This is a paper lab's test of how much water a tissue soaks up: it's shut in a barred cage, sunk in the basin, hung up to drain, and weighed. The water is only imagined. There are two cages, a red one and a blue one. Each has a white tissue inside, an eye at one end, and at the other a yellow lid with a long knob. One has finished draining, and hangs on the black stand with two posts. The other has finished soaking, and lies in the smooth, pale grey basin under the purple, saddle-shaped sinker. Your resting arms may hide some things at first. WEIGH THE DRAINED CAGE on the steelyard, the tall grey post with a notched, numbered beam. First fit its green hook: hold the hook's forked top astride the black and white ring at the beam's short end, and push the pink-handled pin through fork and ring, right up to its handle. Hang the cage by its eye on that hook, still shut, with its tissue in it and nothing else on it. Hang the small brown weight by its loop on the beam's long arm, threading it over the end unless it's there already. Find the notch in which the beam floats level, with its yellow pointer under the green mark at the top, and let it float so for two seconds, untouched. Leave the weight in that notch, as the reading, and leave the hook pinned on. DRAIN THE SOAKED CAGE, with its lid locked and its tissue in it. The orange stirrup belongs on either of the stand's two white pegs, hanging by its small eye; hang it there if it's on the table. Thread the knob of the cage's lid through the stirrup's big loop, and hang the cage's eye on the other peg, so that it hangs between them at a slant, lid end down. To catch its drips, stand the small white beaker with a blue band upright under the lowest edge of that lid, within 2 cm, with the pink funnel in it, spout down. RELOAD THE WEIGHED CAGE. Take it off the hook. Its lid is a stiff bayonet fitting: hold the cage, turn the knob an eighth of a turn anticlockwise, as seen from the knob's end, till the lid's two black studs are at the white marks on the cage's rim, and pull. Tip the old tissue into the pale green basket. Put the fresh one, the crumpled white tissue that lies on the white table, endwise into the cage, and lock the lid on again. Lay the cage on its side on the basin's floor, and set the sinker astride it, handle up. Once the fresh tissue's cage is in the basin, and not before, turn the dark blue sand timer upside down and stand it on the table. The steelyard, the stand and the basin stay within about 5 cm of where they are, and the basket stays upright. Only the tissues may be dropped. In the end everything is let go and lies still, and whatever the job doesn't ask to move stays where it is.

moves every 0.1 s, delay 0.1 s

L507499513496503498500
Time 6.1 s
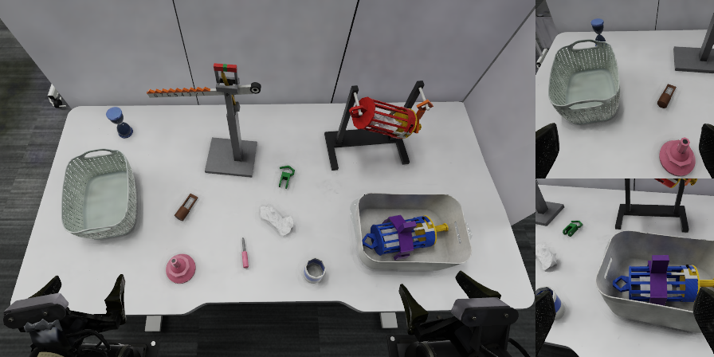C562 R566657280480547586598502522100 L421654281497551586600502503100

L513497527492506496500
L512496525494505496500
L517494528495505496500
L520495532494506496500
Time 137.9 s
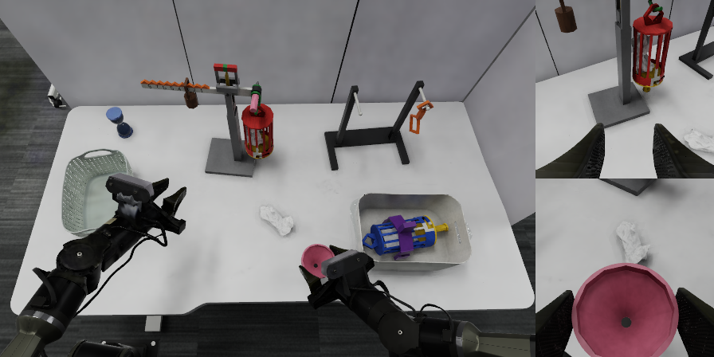C562 R522685297458559569587505549070 L452655325541546579589500454033

R501517503501506499490
R499510503502502499490
R499509503
R499509502
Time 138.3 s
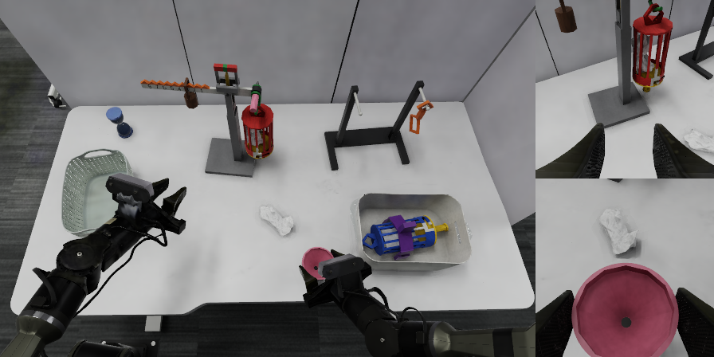C562 R522689297460559570589505546070 L452655325541546579589500454033

R499509502502500499490
R499508502
R499508502
R499509502503499498490
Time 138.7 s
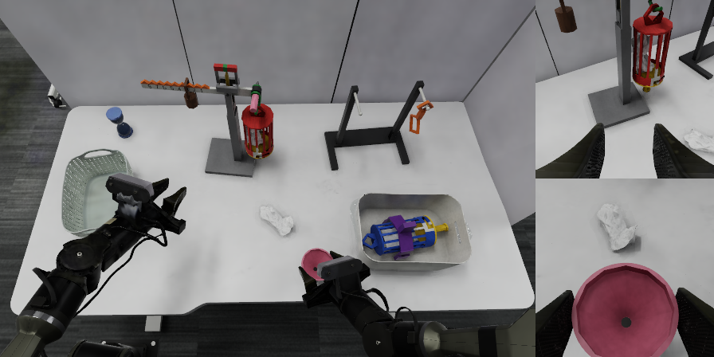C562 R522692297461559570589506545070 L452655325541546579589500454033

R499506501503499498490
R499503501502499499490
hold
R499501502502498498490
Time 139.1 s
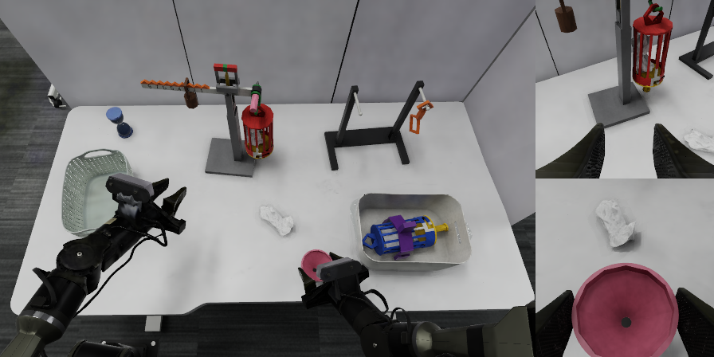C562 R522693297461559571589506544070 L452655325541546579589500454033

R500501502502498498490
R500501502502499498490
hold
hold
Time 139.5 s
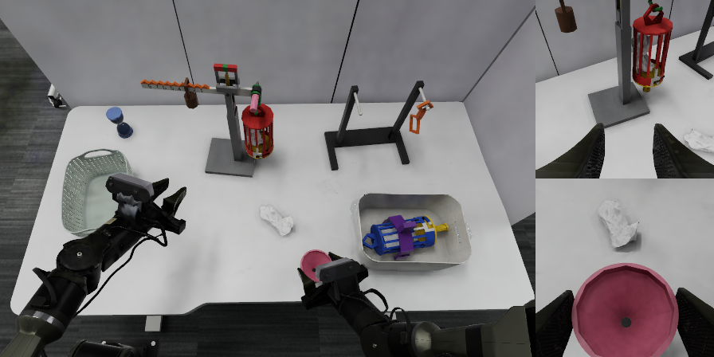C562 R522693297461559571589504545070 L452655325541546579589500454033

hold
hold
hold
R500500500500500500521
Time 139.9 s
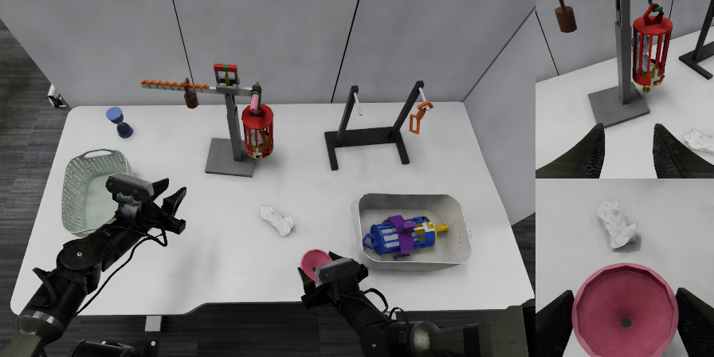C562 R522693297461558571589504546070 L452655325541546579589500454033

R500500500500500500521
R500500500500500500517
hold
hold
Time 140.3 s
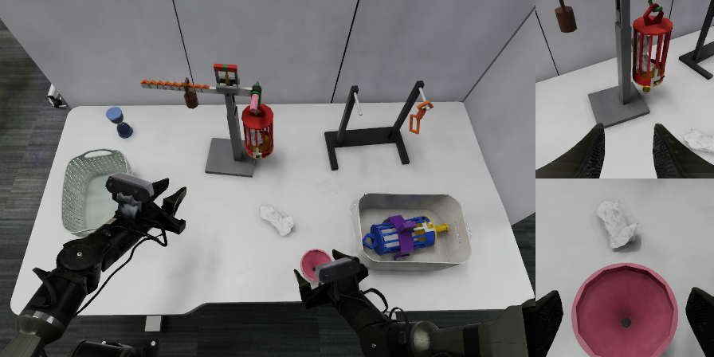C562 R522693297461558571589504546089 L452655325541546579589500454033

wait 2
R504493492
R507485485
R511493480498501499487
R513504481497503498487
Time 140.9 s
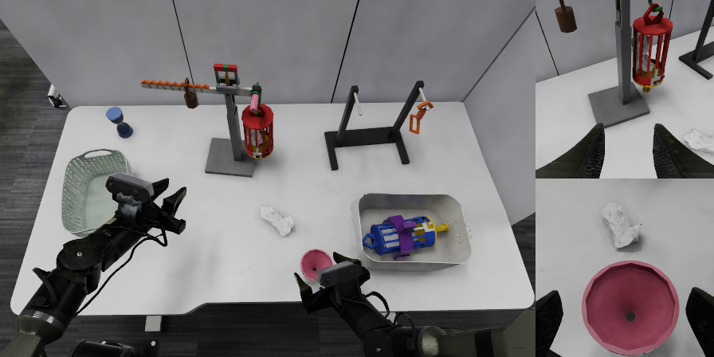C562 R523690293461559571589503546083 L452655325541546579589500454033

R511511484496504498493
R509510487497504498500
R507508492498503499500
R506508494498503499491
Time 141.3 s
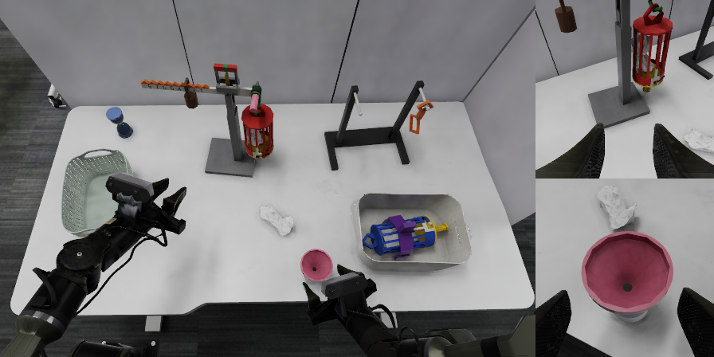C562 R525693289464561570590502544076 L452655325541546579589500454033

R504509496498502499491
R504510496498502498495
R504510496499502498500
R503510496
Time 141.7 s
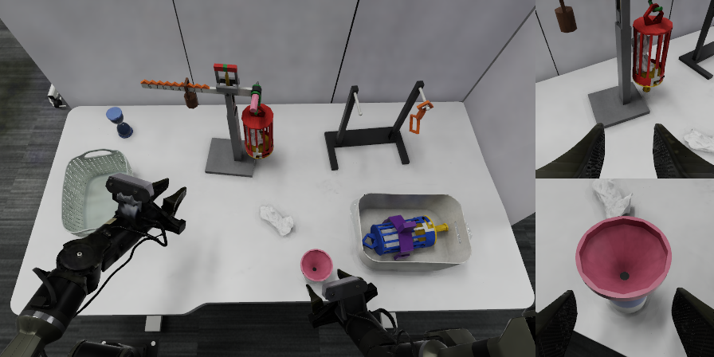C562 R526696288466563570590501543068 L452655325541546579589500454033

R503510497499502499500
R503507498
R501503498
R501501498
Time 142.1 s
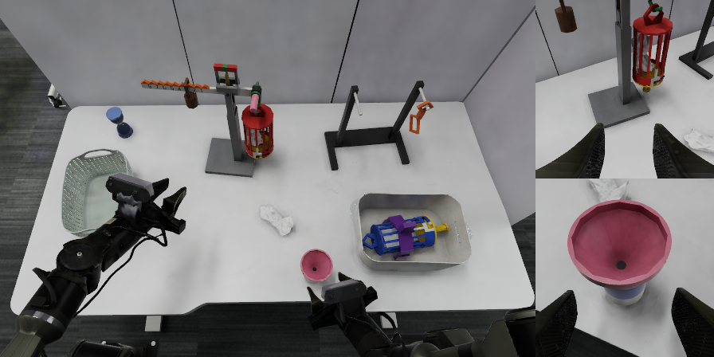C562 R527698287468564570591501541068 L452655325541546579589500454033

hold
hold
hold
hold
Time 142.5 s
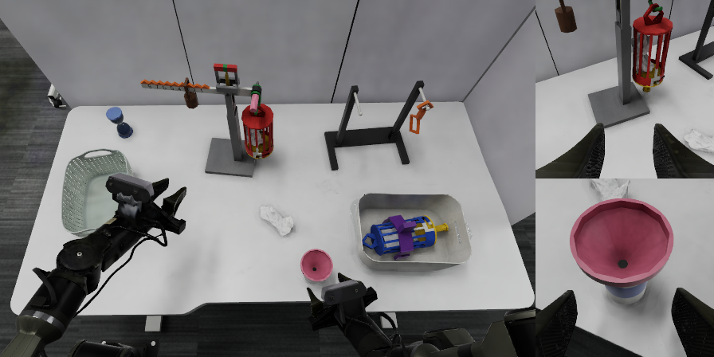C562 R527698287468563570591500541068 L452655325541546579589500454033

hold
hold
R498506508
R495511514
R495510512
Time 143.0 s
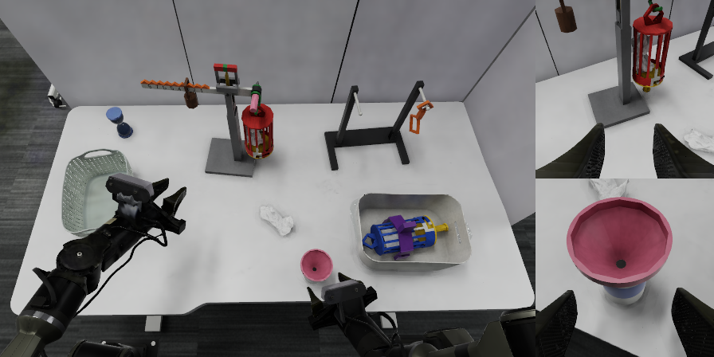C562 R527699289469563571592500540068 L452655325541546579589500454033

R493511510
R493511509
R493511509
R493509506
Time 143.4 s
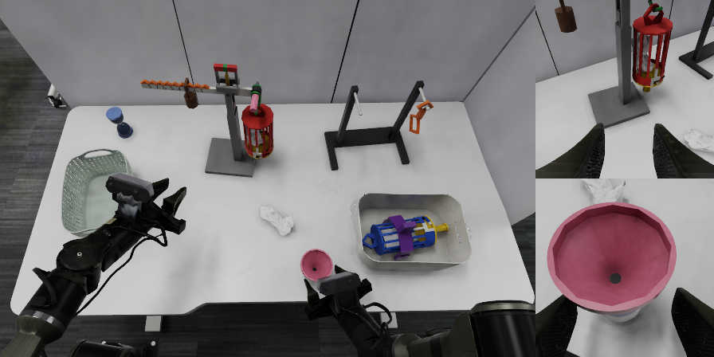C562 R526703293469563571591499541068 L452655325541546579589500454033

R493507505
R492506505
R492505506
R491505507
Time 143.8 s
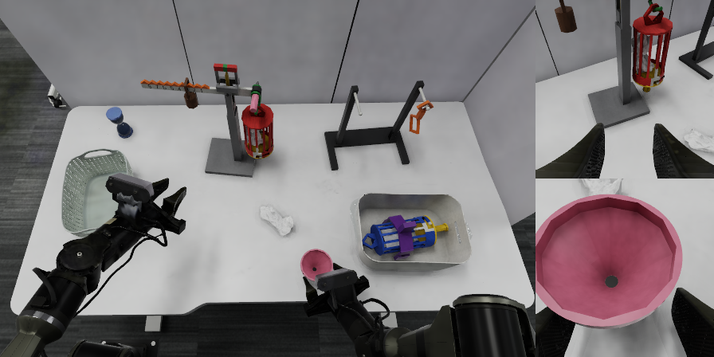C562 R525705295469564570591498541068 L452655325541546579589500454033

R491504507
R492502505
R492499504
R493498503500500502495
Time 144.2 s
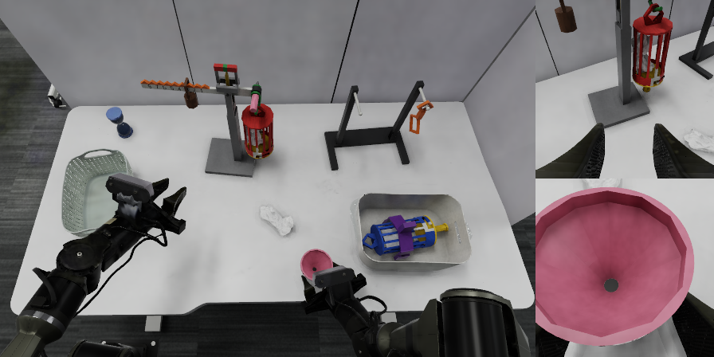C562 R525707296469565570591499541068 L452655325541546579589500454033

R493497503500500502495
R494498503500500501493
R494498503500500501495
R495499502500500501460
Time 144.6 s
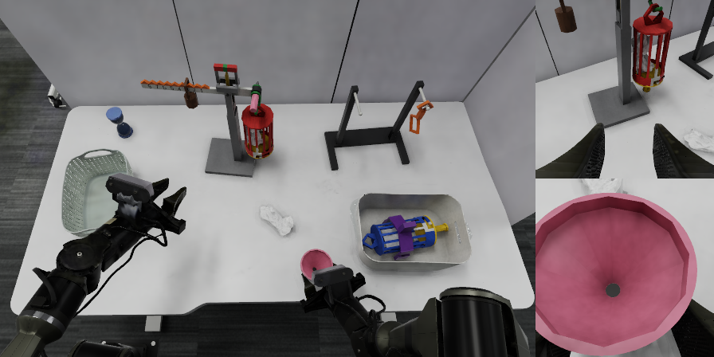C562 R523707296469564570591500541052 L452655325541546579589500454033

R497500500500499500460
R499500499499499500460
R500501499499500500460
R500501500499500500460
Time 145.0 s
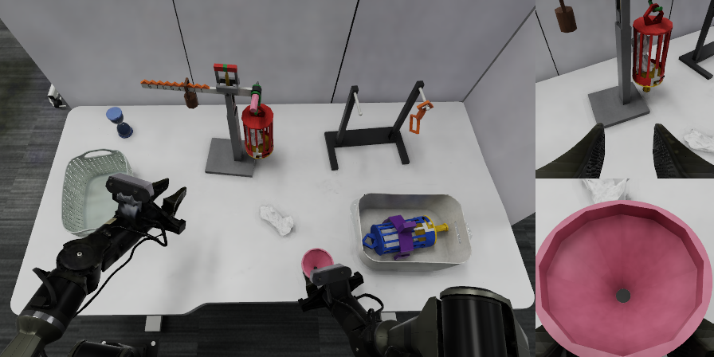C562 R523706297468564570591500541045 L452655325541546579589500454033

hold
hold
hold
hold
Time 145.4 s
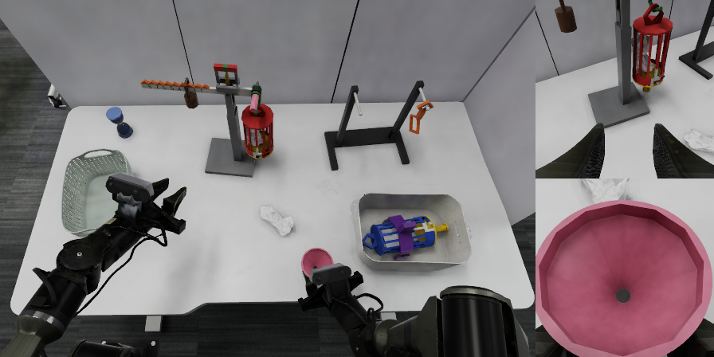C562 R523706297468564570591500541045 L452655325541546579589500454033

R500489502
R499477504
R494472517498501497490
R492473530497502495490
R489475537496502493490
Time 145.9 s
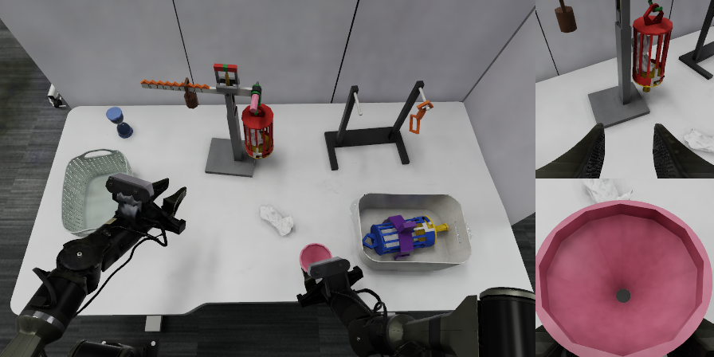C562 R521700301471568567591499541045 L452655325541546579589500454033

R492483526498501495490
R498486528500504497490
R503487534501509499490
R504485542501512499490
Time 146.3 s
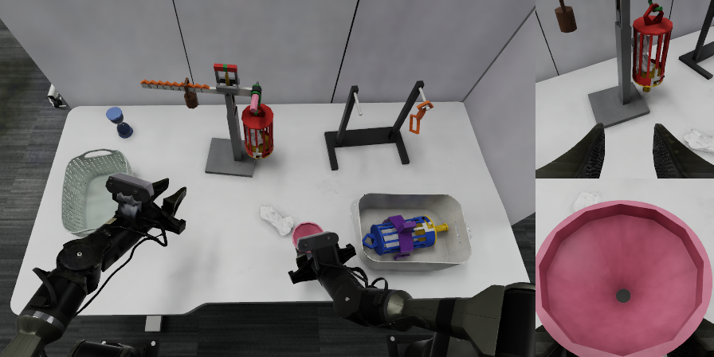C562 R519695313477571567593496537045 L452655325541546579589500454033

R504489531501509498490
R509493529502510499490
R514495533502513499490
R517494540503516500490
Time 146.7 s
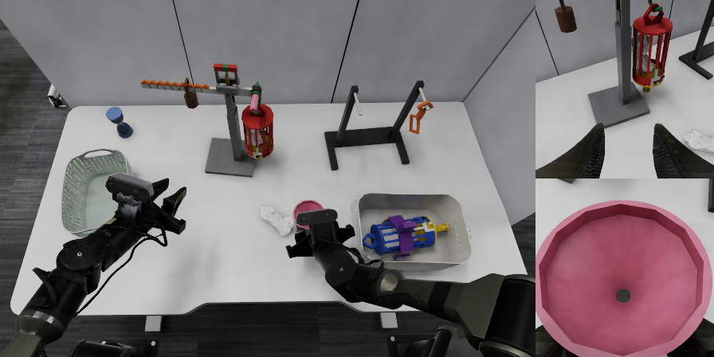C562 R521693323485570570596495526045 L452655325541546579589500454033

R515494531503513499490
R519494530504513499490
R523493533504515499490
R526492538505517499490
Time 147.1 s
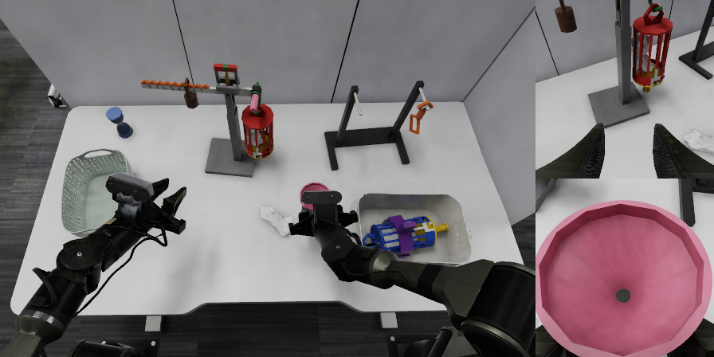C562 R526691334494568573599495513045 L452655325541546579589500454033

R521493530504514498490
R524494528504514498490
R528494530503515498490
R532494534504516498490
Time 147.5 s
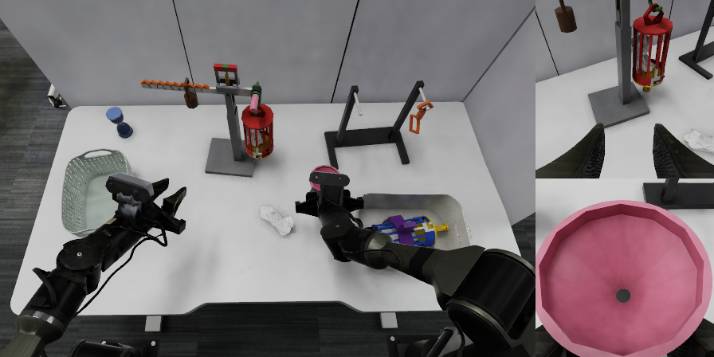C562 R531690342503566575600494501045 L452655325541546579589500454033

R527494526503513498490
R528495524503513498490
R531495526503514498490
R535495529503516498490
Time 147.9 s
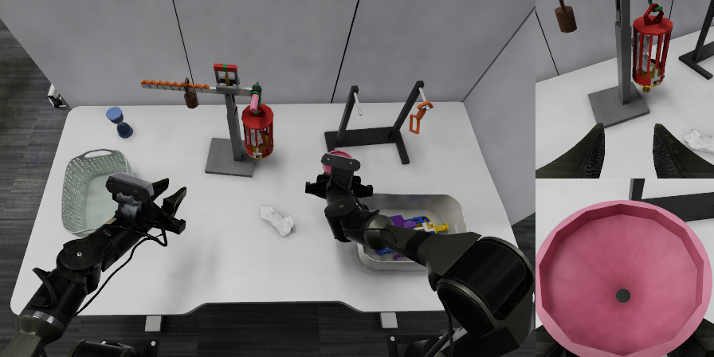C562 R539690351514565575599493488045 L452655325541546579589500454033

R530495522503514498490
R532498519503514499490
R536502518502515499490
R540504520503517500490
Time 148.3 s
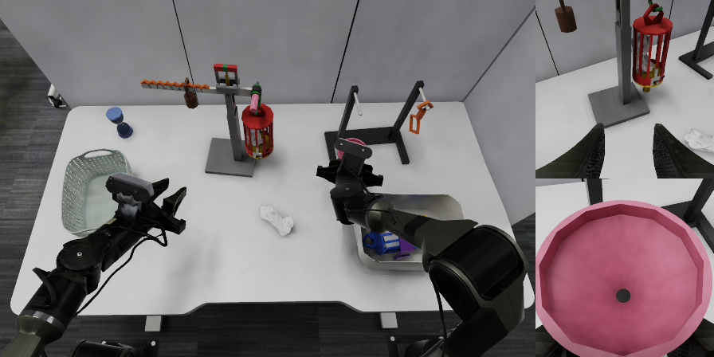C562 R550690360526563573596492473045 L452655325541546579589500454033

R541513515503519502490
R538521509503519504490
R534526505502518505490
R533524511503515504490
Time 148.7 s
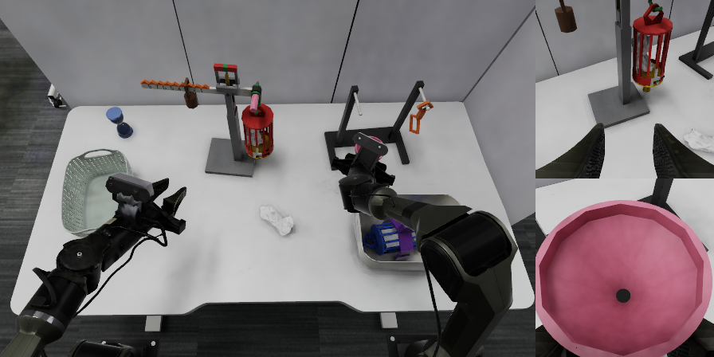C562 R561697362535564568590496457045 L452655325541546579589500454033

R533521517503512503490
R525513517503508502490
R520506520502505501490
R516501522502503500490
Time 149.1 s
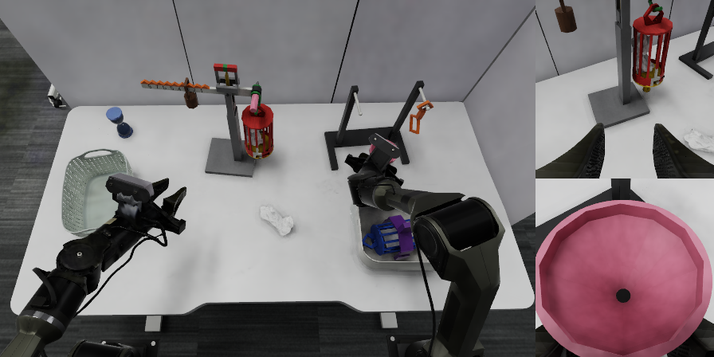C562 R570704367541565564585500447045 L452655325541546579589500454033

R513499522
R512499518
R511500515
R508499513
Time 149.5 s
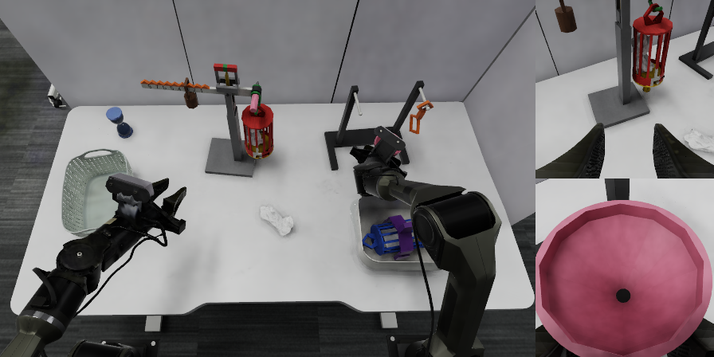C562 R574705373541565564584501446045 L452655325541546579589500454033

R507499511
R506498510
R505498508
R503501506
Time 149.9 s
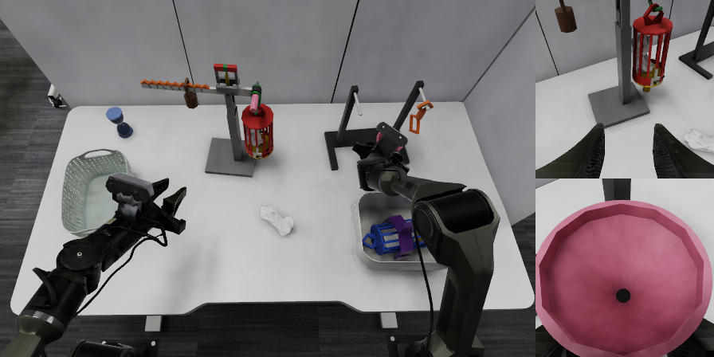C562 R576706376541565564584500446045 L452655325541546579589500454033

R502504504
R502504503
R502502502
R502502501
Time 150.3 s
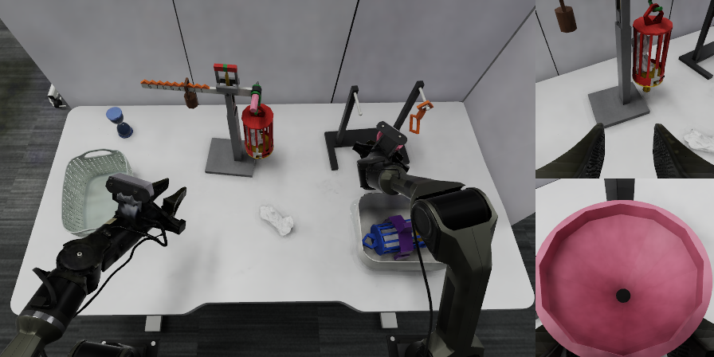C562 R576707377541564565585500447045 L452655325541546579589500454033

R501502500
R501502500
R501502500
R502501500
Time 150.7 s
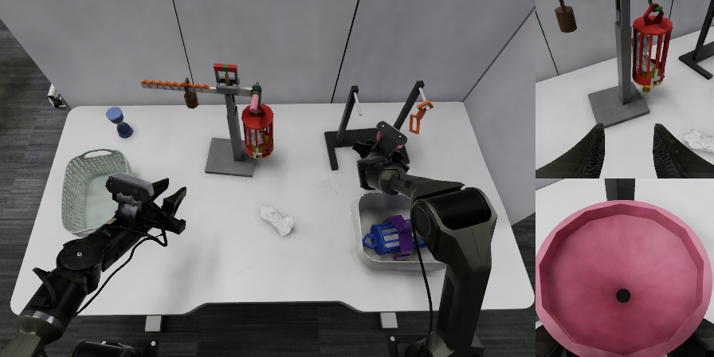C562 R576707377541564565585500447045 L452655325541546579589500454033

R502501499
R501501499
hold
hold
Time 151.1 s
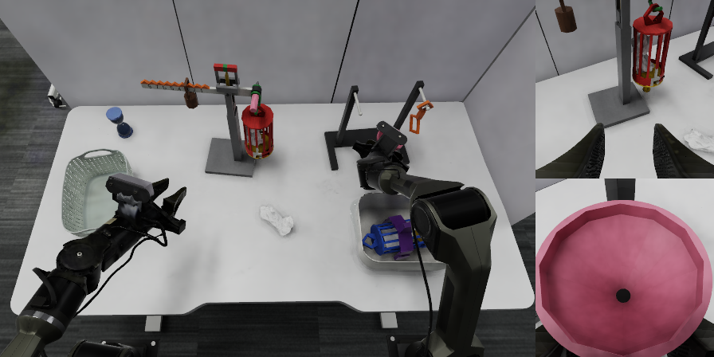C562 R576707377541564565585500447045 L452655325541546579589500454033

R502501499
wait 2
R500501499500500500521
R500501499500500500521
R500501499500500500517
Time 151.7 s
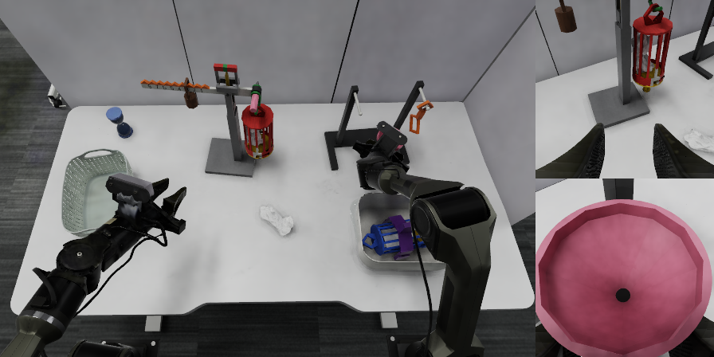C562 R576707377541564565584500446063 L452655325541546579589500454033

hold
R500497500
R500497500
R500498500
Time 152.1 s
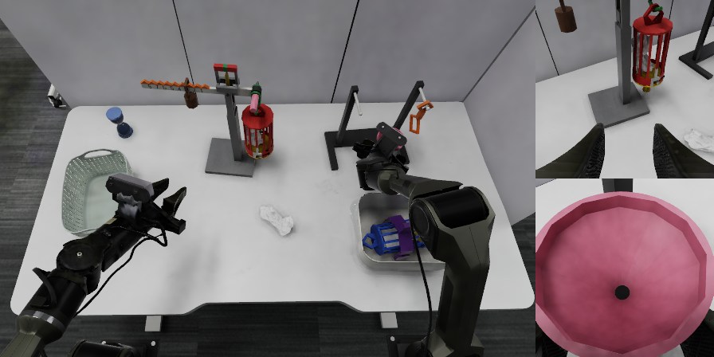C562 R576708377541564565584500446065 L452655325541546579589500454033

R495490492
R490482483
R484473476501497501500
R478467472502495502500
R478467472504488504500
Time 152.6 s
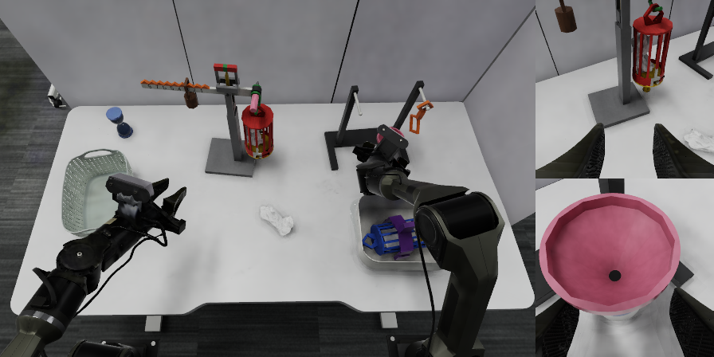C562 R572699369539563567586501449065 L452655325541546579589500454033

R479468474505483505500
R479470477506479507500
R478471481506476508500
R479471481503476509500
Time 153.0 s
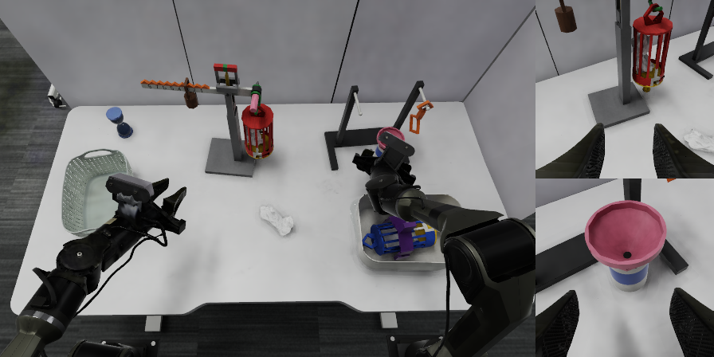C562 R567689361519561577595510470065 L452655325541546579589500454033

R480471479501476509500
R483473472498476506496
R486477465495478504500
R490486473495484502500
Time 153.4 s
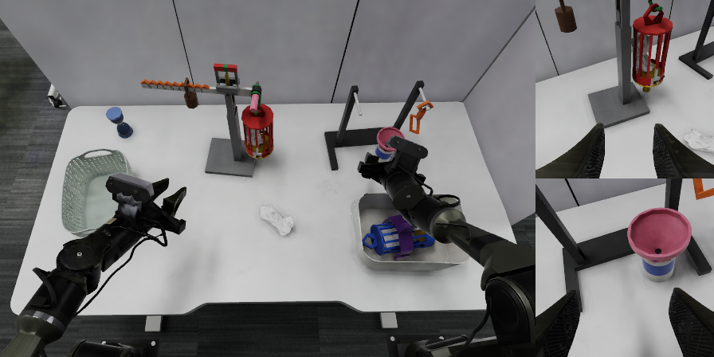C562 R563681353497562579598516491062 L452655325541546579589500454033

R494491469494486500500
R498494464492486498500
R500495461492486497500
R504498459489488496495
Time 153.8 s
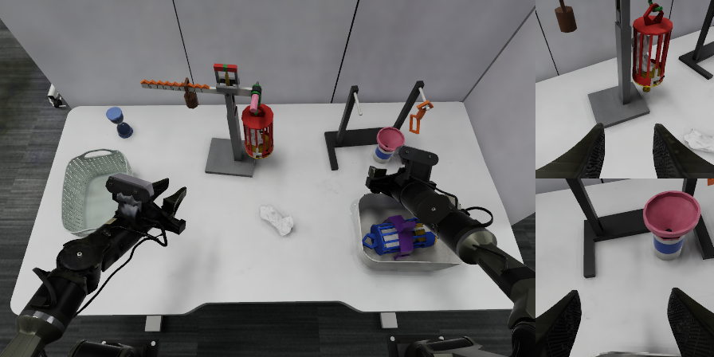C562 R563677341485568572599514507060 L452655325541546579589500454033

R507501457488490495495
R510504455486491494500
R507504466490494495500
R509505468490496495500
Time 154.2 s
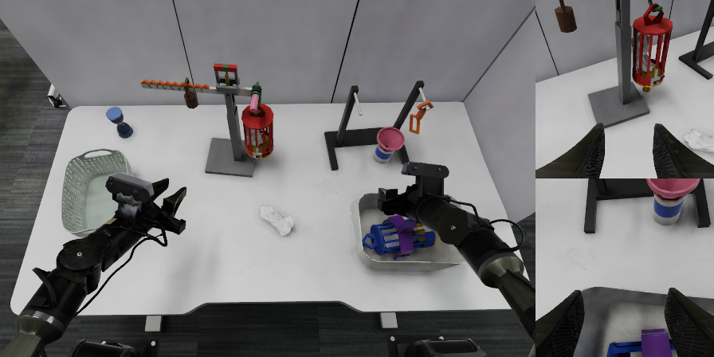C562 R566678329484577562599509514057 L452655325541546579589500454033

R511504468491497495500
R512505468491498495500
R510505471492498495500
R507504478493498497500
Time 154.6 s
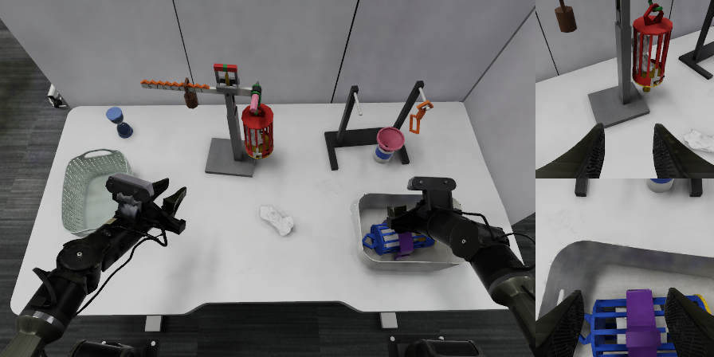C562 R571679320488582555599504516057 L452655325541546579589500454033

R506503482494499498500
R506502485495500498500
R505502486496499498500
R504501488497499498500
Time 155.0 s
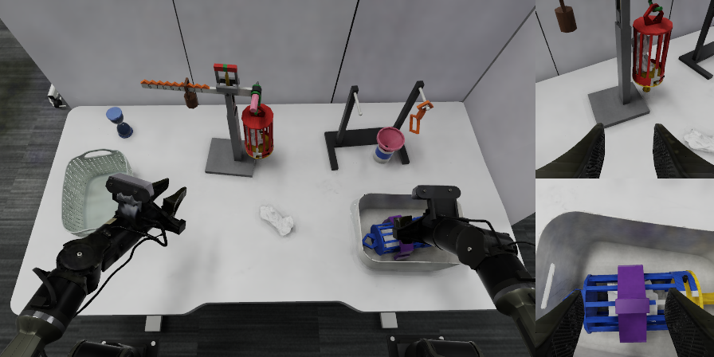C562 R573680316490585552599502516057 L452655325541546579589500454033

R503501489497500499500
R503501489497500499500
R503502489497500499500
R502502490497500499500
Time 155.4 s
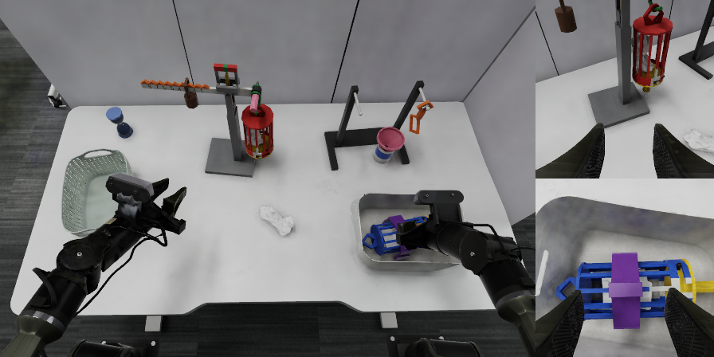C562 R574680313492586550599500516057 L452655325541546579589500454033

R501501493
R500500495
R499500497
R499500497
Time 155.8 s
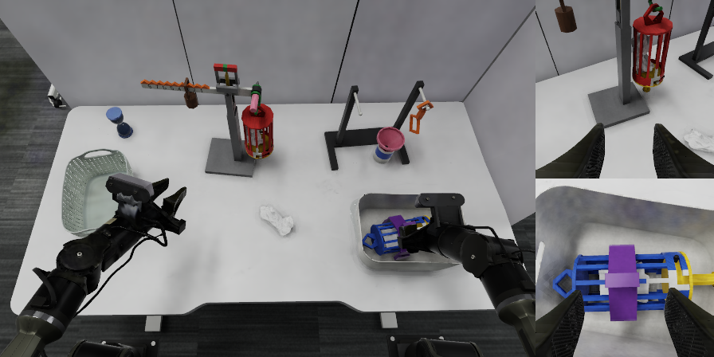C562 R575680312493587549599499516057 L452655325541546579589500454033

R499500497
R499500498
R499500498
hold
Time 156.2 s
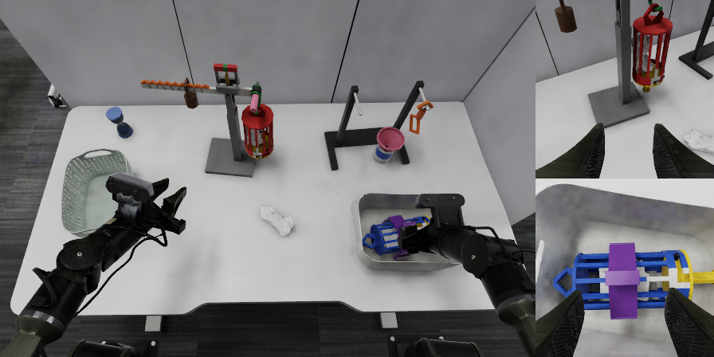C562 R575681312493587548599499516057 L452655325541546579589500454033

hold
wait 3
R499506505
R499512509
R499512508
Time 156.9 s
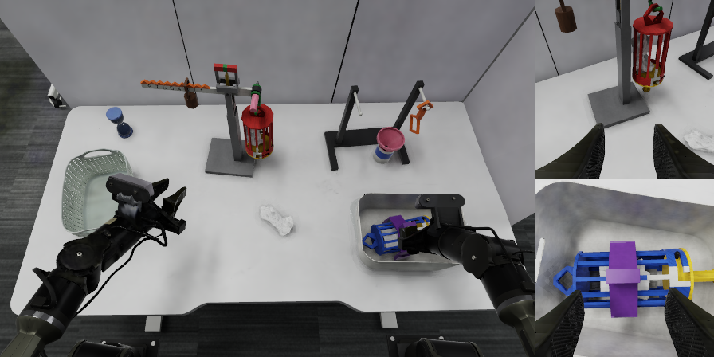C562 R575681312493587549599499516057 L452655325541546579589500454033

R499514509
R498515509
R497514510
R497510508
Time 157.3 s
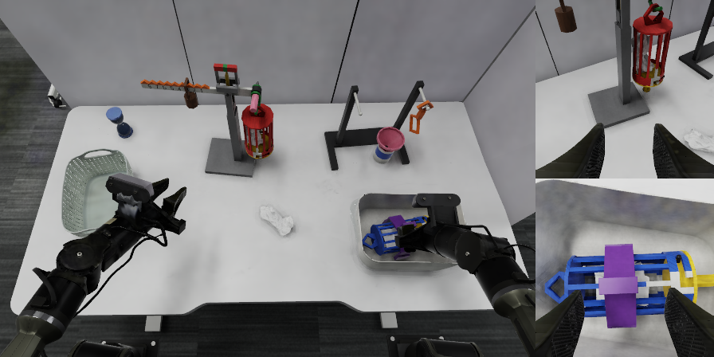C562 R575686314493587548599499515057 L452655325541546579589500454033

R497509507
R497509507
R497510507
R497511507
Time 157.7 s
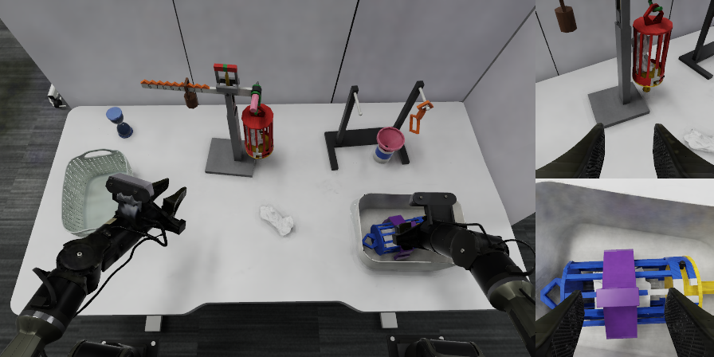C562 R575688316493587548599500515057 L452655325541546579589500454033

R497509505
R497506504500499500494
R498504503500499500494
R498504502500500500493
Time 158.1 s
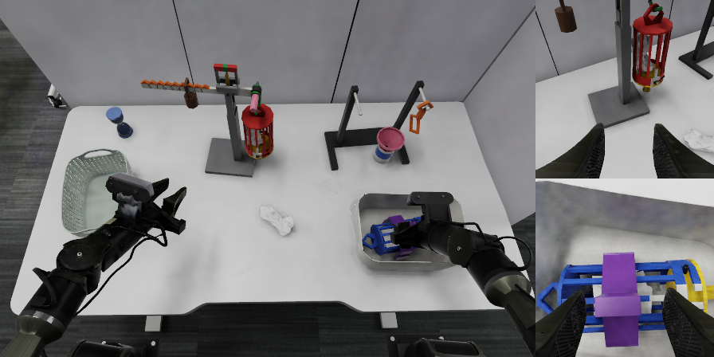C562 R575689316493587548599500515051 L452655325541546579589500454033

R498504503500499500495
R498504503500500500492
R499503502500500499494
R499502501500500500460
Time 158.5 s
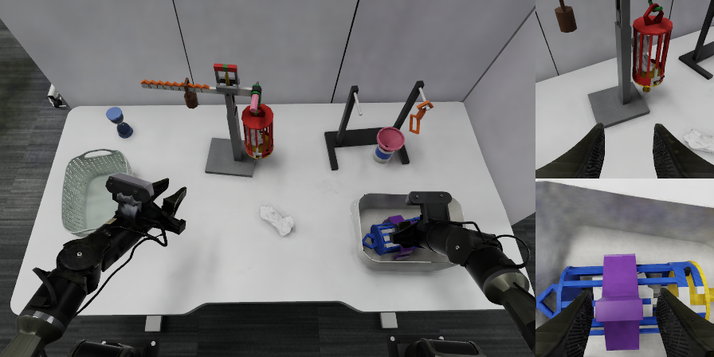C562 R574690317493587548599500515043 L452655325541546579589500454033

R500501500500500500460
R500501500500500500472
R501501500500500499472
R501501499500500499472
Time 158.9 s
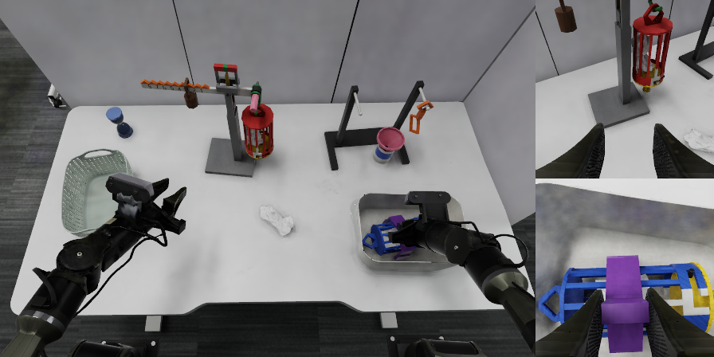C562 R574690317493587549599500515028 L452655325541546579589500454033

hold
hold
hold
hold
